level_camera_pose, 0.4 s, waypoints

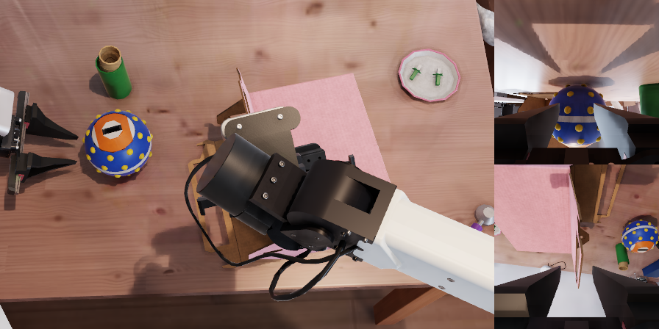R 25 638 263, -10 80 59, -97 5 -24, 38. L -279 843 380, 88 47 4, -6 1 100, 41. Camera 885, 0 92 39, 100 0 0
R506660316490580559403505476038 L430711345588547504494501600041

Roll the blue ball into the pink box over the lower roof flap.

R507658319492577564402506480040 L430710345589546506493501600042
